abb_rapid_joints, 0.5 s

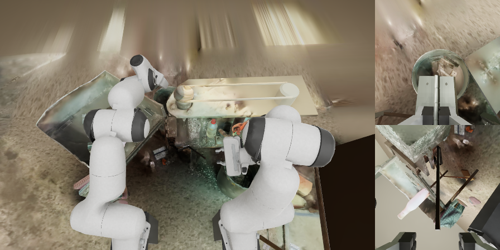R joints 6 10 -25 -161 78 102 9, 296 -185 132, 13 94 -31, -73 -12 -67, 40. L joints -10 45 3 -84 -19 147 83, 774 148 166, 31 -18 -93, -52 -85 -1, 5. Camera -95 -15 1143, 50 -2 -86, -4 -100 0
T_ROB_R: MoveAbsJ [6.5,10.4,-25.3,-161.4,77.6,101.7,8.7], vmax, fine, tool0;
T_ROB_R: g_MoveTo 40.1;
T_ROB_L: MoveAbsJ [-9.8,45.0,2.8,-84.1,-18.7,147.3,82.7], vmax, fine, tool0;
T_ROB_L: g_MoveTo 4.7;

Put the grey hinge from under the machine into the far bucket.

T_ROB_R: g_MoveTo 41.6;
T_ROB_L: MoveAbsJ [-8.5,60.4,0.9,-66.0,-18.0,144.4,84.7], vmax, fine, tool0;
T_ROB_L: g_MoveTo 0.0;
